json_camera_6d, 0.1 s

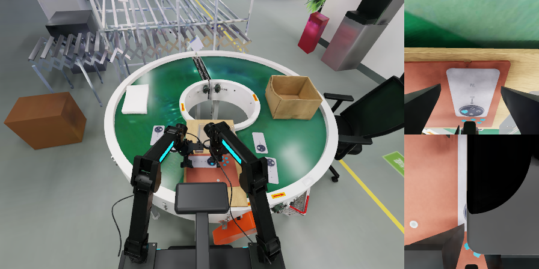R 64 135 963, -3 64 77, -5 -77 64, 19. L -55 134 981, 40 59 70, -3 -76 65, 83. Camera 922, 2 -64 -76
{"right": {"position": [0.064, 0.135, 0.963], "rotation": [-0.998, 0.017, -0.055, -0.049, -0.768, 0.638], "gripper": 0.019}, "left": {"position": [-0.055, 0.134, 0.981], "rotation": [-0.916, 0.280, 0.289, -0.027, -0.761, 0.649], "gripper": 0.083}}

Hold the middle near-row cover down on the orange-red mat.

{"right": {"position": [0.058, 0.142, 0.971], "rotation": [-0.999, 0.001, -0.035, -0.023, -0.764, 0.645], "gripper": 0.020}, "left": {"position": [-0.047, 0.133, 0.982], "rotation": [-0.900, 0.294, 0.322, -0.019, -0.765, 0.644], "gripper": 0.084}}
